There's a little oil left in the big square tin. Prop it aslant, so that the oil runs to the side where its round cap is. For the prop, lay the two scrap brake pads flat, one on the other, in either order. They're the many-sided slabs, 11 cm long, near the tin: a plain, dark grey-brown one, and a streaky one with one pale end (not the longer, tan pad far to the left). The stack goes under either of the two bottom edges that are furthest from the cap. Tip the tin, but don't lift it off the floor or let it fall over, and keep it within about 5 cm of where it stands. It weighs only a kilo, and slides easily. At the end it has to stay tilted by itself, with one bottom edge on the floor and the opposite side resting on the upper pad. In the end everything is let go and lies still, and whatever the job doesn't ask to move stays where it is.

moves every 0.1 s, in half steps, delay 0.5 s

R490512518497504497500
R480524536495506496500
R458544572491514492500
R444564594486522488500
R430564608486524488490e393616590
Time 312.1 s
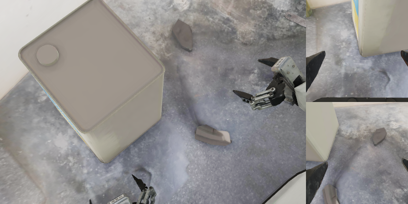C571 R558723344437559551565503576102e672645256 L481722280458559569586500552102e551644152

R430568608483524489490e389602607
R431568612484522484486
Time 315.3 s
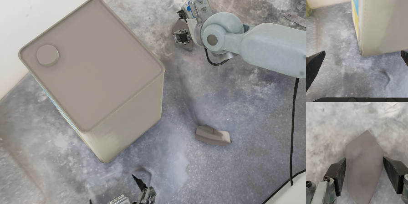C571 R527774400477585547590501543053e617675323 L481722280458559569586500552102e551644152

hold
R501490498
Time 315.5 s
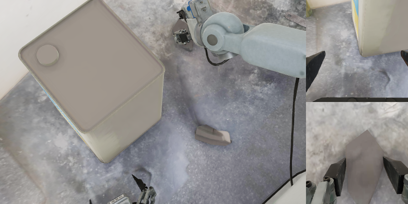C571 R527774400477585547590501543053e617675323 L481722280458559569586500552102e551644152

R500482497
R492462485500492500490
R486448473502482501490e542484522
R476452457502462501490e560468543
R472464443502446501490
R468474436502438501490
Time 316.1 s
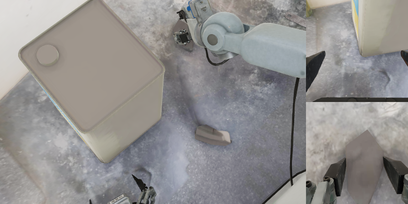C571 R527773399477586546590500544053e618675323 L481722280458559569586500552102e551644152

R469480435502436501490
R469488435502434501490e521442575
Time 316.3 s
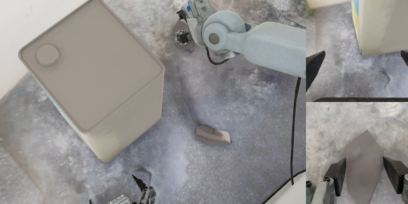C571 R526768396475586544588501548053e622674325 L481722280458559569586500552102e551644152

R468492436502434501490e502440578
R467498440503434500490
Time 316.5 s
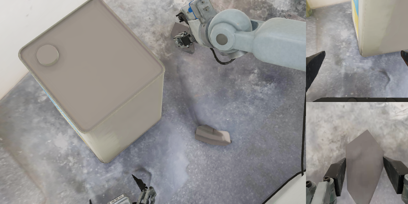C571 R524765390467586539577501564053e628670329 L481722280458559569586500552102e551644152

R467504440503436500490
R469510447503438500490
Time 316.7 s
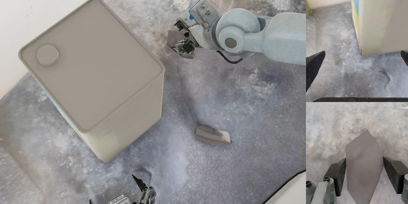C571 R521764383458586530560501580053e632665335 L481722280458559569586500552102e551644152

R471514457501440498490
R475512477500458500490
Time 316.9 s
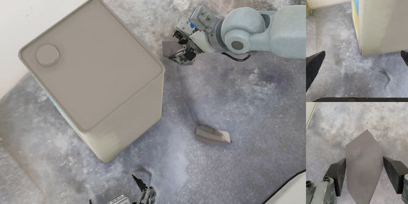C571 R518764376452586519539502592053e633660342 L481722280458559569586500552102e551644152

R478506489502474501490
R490504499503488500490
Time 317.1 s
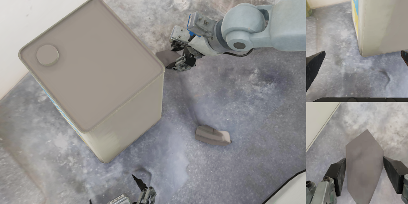C571 R514764369449585507516501599053e631656348 L481722280458559569586500552102e551644152

R493500499
R494496500
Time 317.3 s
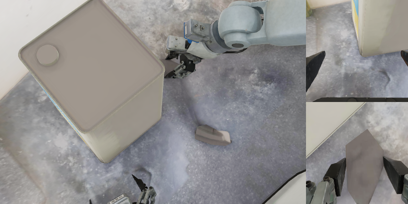C571 R512766363449586496494501600053e627654351 L481722280458559569586500552102e551644152

R493496499
R493496499
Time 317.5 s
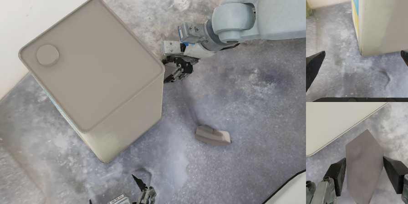C571 R510767362449586491484501599053e623653353 L481722280458559569586500552102e551644152

R493496499
R496496502
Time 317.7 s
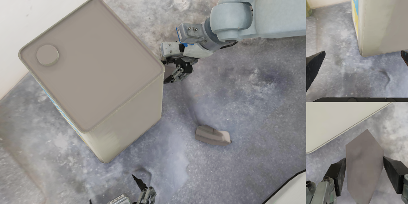C571 R510767362450586491483501598053e622653354 L481722280458559569586500552102e551644152

R497496500
R499498502
hold
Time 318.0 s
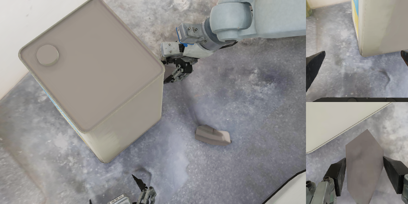C571 R510767362450586491483501598053e622653354 L481722280458559569586500552102e551644152

hold
hold
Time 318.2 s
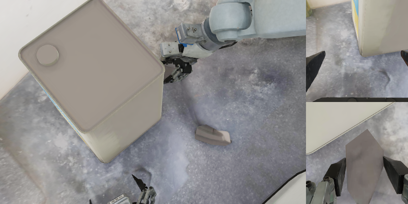C571 R510767362450586490482501598053e622653354 L481722280458559569586500552102e551644152

R491504492
R481508482
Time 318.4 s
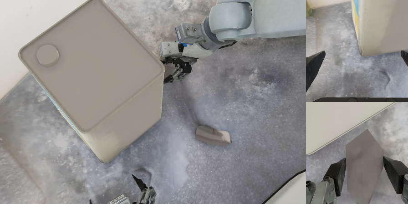C571 R509767362449586490482501598053e622653354 L481722280458559569586500552102e551644152

R477524475
R484540479
R498538487
R505528494
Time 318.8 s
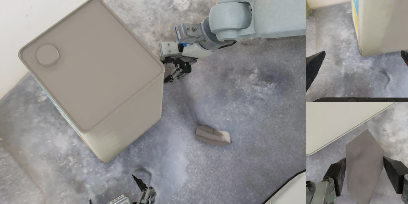C571 R509767362449586491482500598053e621653354 L481722280458559569586500552102e551644152

R504516498500500500519
R504510495498500499519
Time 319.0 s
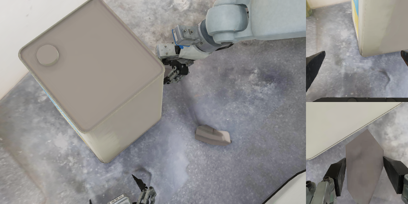C571 R506768360449585491482500598053e619655353 L481722280458559569586500552102e551644152

R504506495498500499517
R505506497498500499506
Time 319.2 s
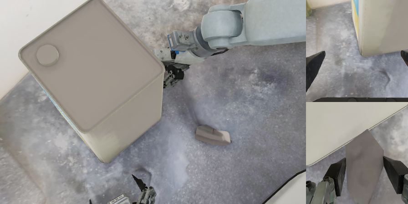C571 R505772358449585490482500598053e617656352 L481722280458559569586500552102e551644152

R505506497
R505506497
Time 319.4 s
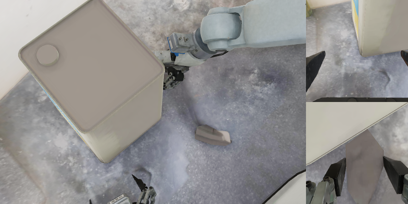C571 R505773359449585491483500598054e616657351 L481722280458559569586500552102e551644152

R504504495
R504504495
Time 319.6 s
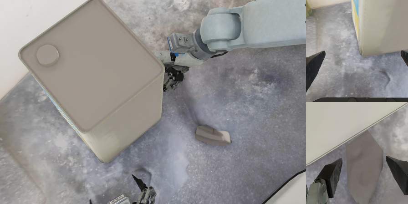C571 R505773358449585490482500598069e616657351 L481722280458559569586500552102e551644152

R503504497
R503502497
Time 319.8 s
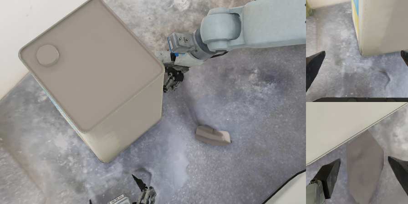C571 R505773359449585490483501598070e616657351 L481722280458559569586500552102e551644152

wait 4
R507482501
R516462500
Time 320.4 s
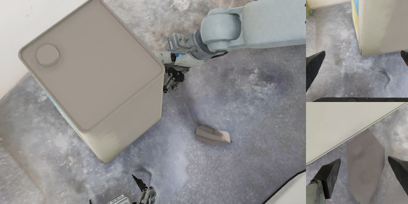C571 R505774358449585490482501598070e616657351 L481722280458559569586500552102e551644152

R537440481502504501500
R555426460502508501500
R572436427499514502500
R569446415499522504500
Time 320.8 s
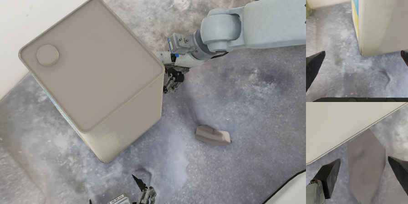C571 R506773358449586490482501598070e618656351 L481722280458559569586500552102e551644152

R576464404497526503507
R578470404499530502507
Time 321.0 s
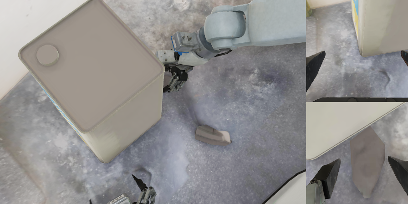C571 R510768358449586492484500599070e624654352 L481722280458559569586500552102e551644152

R580480402499530502507
R580488402499530502500
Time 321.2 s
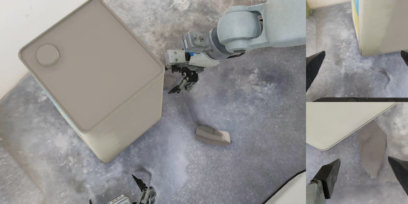C571 R517761353449586495490500599070e634651351 L481722280458559569586500552102e551644152

R579500410497530500500
R575504414497530500500e544498454
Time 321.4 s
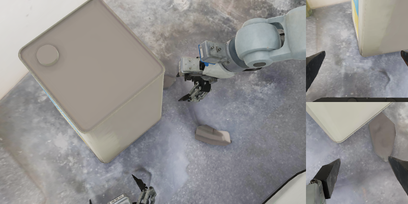C571 R525758344448586500500500600072e644650347 L481722280458559569586500552102e551644152

R556508437497522500500e529498469
R539510454498512499500
